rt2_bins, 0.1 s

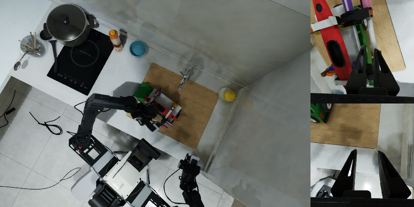R 297 -202 202, 67 25 -70, 34 -94 -1, 30. L 322 90 213, 22 -34 -91, -94 18 -30, 9. Camera 237 8 1458, 12 10 -99, 65 -76 1

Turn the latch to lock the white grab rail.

0 128 128 128 128 128 128 171 129 131 129 123 124 116 255
